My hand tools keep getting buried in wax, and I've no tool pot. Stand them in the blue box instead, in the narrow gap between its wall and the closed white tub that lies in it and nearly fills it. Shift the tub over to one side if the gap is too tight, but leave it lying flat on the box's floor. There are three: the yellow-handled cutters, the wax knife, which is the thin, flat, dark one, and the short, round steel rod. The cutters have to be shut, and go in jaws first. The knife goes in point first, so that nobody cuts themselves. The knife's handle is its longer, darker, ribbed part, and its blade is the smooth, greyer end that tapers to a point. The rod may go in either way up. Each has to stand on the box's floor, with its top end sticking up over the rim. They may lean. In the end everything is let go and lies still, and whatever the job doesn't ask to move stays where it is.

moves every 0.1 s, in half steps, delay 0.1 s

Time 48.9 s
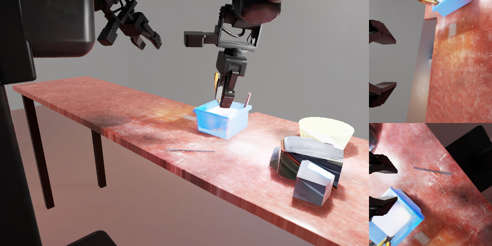C521 R524552424480598507491491599046e546454347 L472523499548574547422511562071e376461518

R495522478495508520500
R499520480495508516500
R489518479495508522500
R493522478493508520500
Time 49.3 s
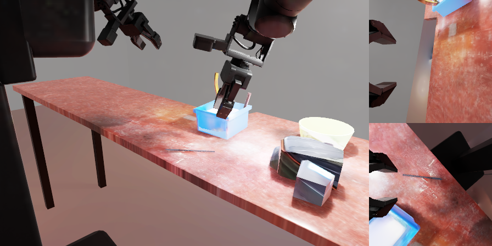C521 R522556419464593505498494600048e545456346 L472523499548574547422511562071e376461518

R497514486495504512500
R497512488498504510506
R495512488497504512506
R495512488498504510500
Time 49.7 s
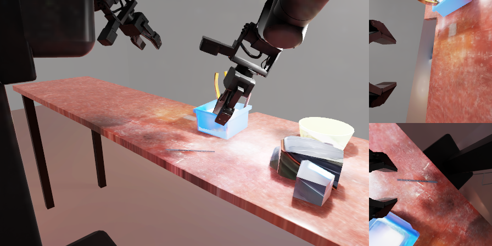C521 R522558416456590504501496600053e545458346 L472523499548574547422511562071e376461518

R494510490498504510500
R494508492498502508500
R496510490498502508500
R494510490498504510500
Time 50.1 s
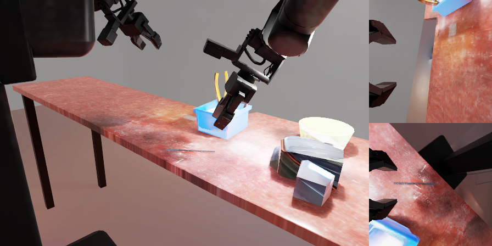C521 R521560415451587503503498600054e545460347 L472523499548574547422511562071e376461518

R498508492498502506500
R498504498
hold
hold
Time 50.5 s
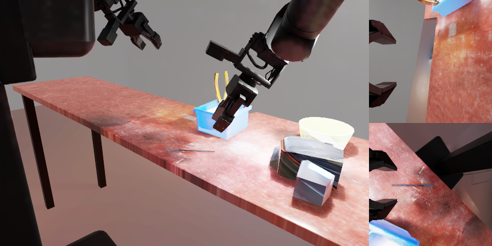C521 R520561414449586503504499600054e545461348 L472523499548574547422511562071e376461518

hold
R494512502
R490522502
R484538501498502500492
R482546501498502500492
R486532499500500500494
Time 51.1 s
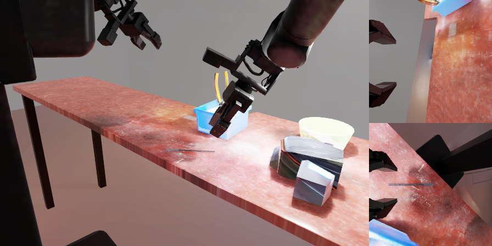C521 R518567414449586503505499600047e544463350 L472523499548574547422511562071e376461518

R490526500500500500493
R490528502500500500495
R488528499
R492524500
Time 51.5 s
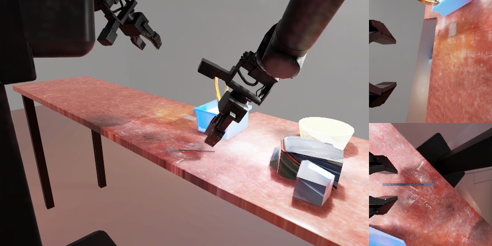C521 R515573414448586503505499600042e544466353 L472523499548574547422511562071e376461518

R494516500
R496512500
R498514500
R498516500
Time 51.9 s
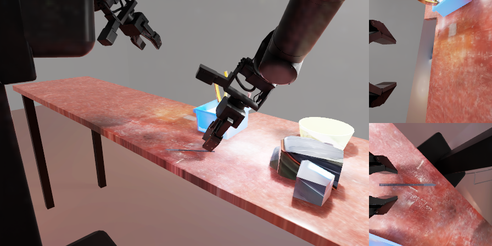C521 R515576415448586503505499600042e543468354 L472523499548574547422511562071e376461518

R496514500
R498510500
R498510500
R498506500500500500460
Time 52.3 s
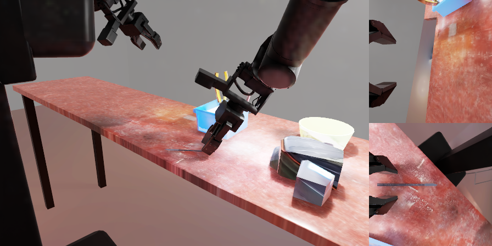C521 R514578415449586503505499600042e543470355 L472523499548574547422511562071e376461518

R498502500500500500460
R500500500500500500472
R500500500500500500491
R500500500500500500495
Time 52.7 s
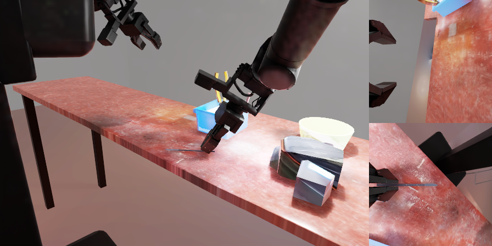C521 R514578414448586503505499600006e543470355 L472523499548574547422511562071e376461518

R500500500500500500495
R500500500500500500495
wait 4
R500488500
R500476502
R504454506504498494495
R506438508506496490495
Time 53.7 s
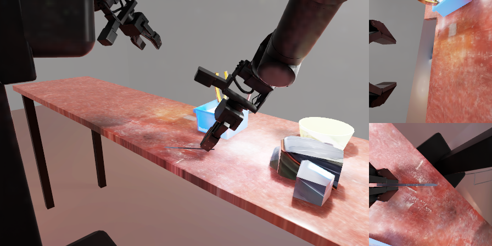C521 R514574414450586503504499600006e544467352 L472523499548574547422511562071e376461518

R509426512511494482495
R511422515513490477495
R509426516517488475495
R511436519519486471495
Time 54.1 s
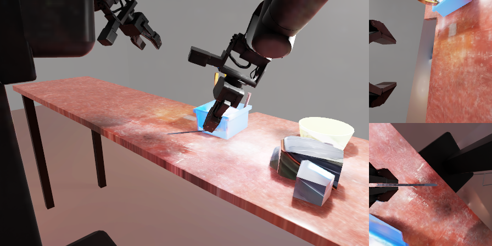C521 R516560416463593507497491600006e544459344 L472523499548574547422511562071e376461518

R511446519519486469495
R509450518519486469495e490488463
R509454514517486471495e488492465
R505456514517486471495
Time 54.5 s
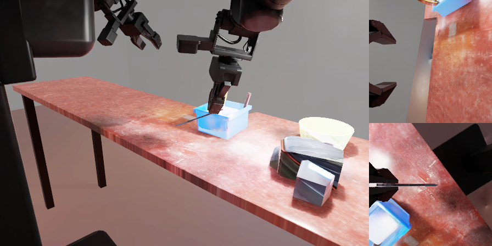C521 R519550419484597517483480597006e542454336 L472523499548574547422511562071e376461518

R507456514517486469495
R507454514517486471495
R509454512517486471495
R509456512517486469495
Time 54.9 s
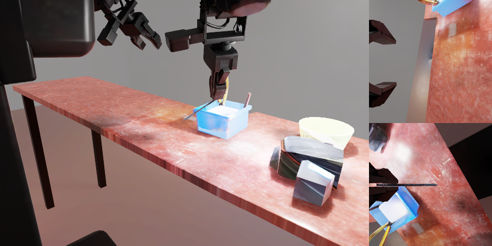C521 R522542422505596529467474591006e540452331 L472523499548574547422511562071e376461518

R507458512517486471495
R505460512517486471495
R509466512517486471495
R506472510515486471495
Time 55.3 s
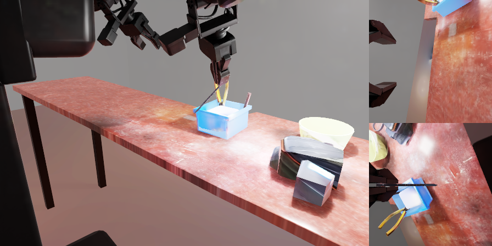C521 R524533425522588543451472583006e538452326 L472523499548574547422511562071e376461518

R506478510515488471495
R504482508515488471495
R506490506515486473495
R506494508515486473495
